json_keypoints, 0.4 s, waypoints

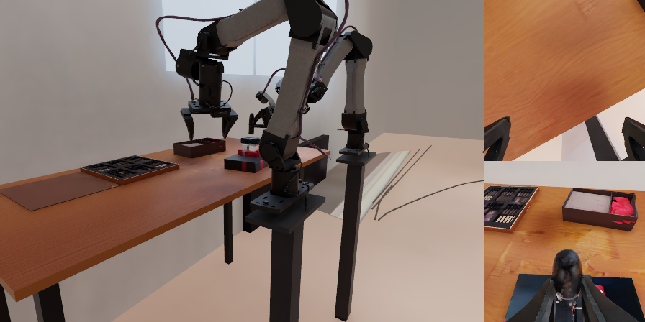R 282 -6 151, 90 17 -41, 18 -98 -2, 19. L 251 281 153, 21 -15 -97, -57 -82 0, 89. Camera -290 914 287, 54 -80 -24, -83 -56 0
{"right": {"points": [174.1, -25.9, 199.7, 278.4, 13.8, 151.4, 285.3, -24.8, 150.6]}, "left": {"points": [226.1, 298.8, 269.3, 220.2, 236.3, 153.4, 282.3, 326.1, 153.2]}}

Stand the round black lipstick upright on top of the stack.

{"right": {"points": [172.2, -31.0, 191.9, 276.5, 4.4, 141.6, 282.3, -27.9, 141.5]}, "left": {"points": [226.2, 298.6, 269.1, 220.1, 236.1, 153.1, 282.4, 326.0, 153.0]}}
